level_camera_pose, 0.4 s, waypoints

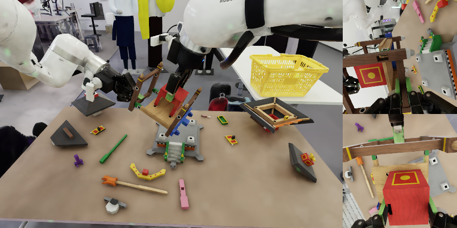R 16 296 542, -29 95 15, 45 0 90, 69. L -108 350 595, 83 38 -41, -34 92 17, 12. Camera 577, 1 57 82, 100 -2 0
R504574385471595515545500590069 L473588399583538459466592517012

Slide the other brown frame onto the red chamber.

R504574385471595515545500590029 L475588398583538459466592517000
